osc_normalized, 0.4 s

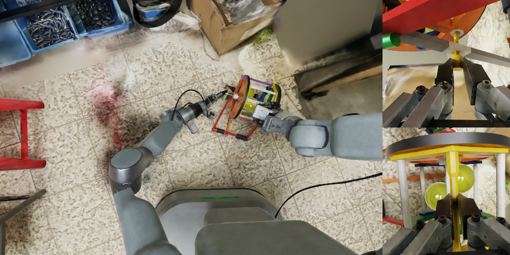R 416 -135 296, 44 11 -89, 88 -24 41, 8. L 502 -47 140, 51 -85 -10, -13 4 -99, 12. Camera 293 200 1105, 5 -9 -100, -1 -100 9

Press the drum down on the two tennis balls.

[0.000, 0.000, 0.000, 0.000, 0.000, 0.000, 1.00, -0.010, -0.037, -0.002, 0.001, -0.001, 0.002, 1.00]
